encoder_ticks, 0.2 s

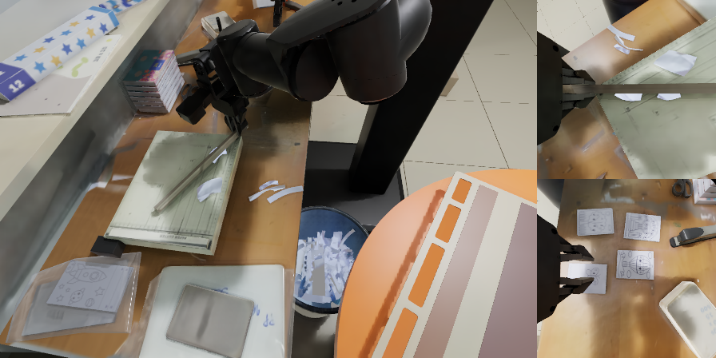R joints 69 -94 -47 -142 -143 28 -61, 243 -236 97, 10 11 -99, 1 -99 -11, 34. L joints -52 95 -71 -137 171 -15 73, 273 347 102, -6 -2 -100, 87 -48 -4, 17. Camera 76 841 620, 14 -54 -83, -99 -15 -7
2836,984,1510,429,422,2364,1354,34,1462,3129,1239,486,3992,1877,2884,17

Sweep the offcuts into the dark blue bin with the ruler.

2836,984,1510,429,422,2364,1354,34,1452,3093,1251,525,3993,1875,2903,11
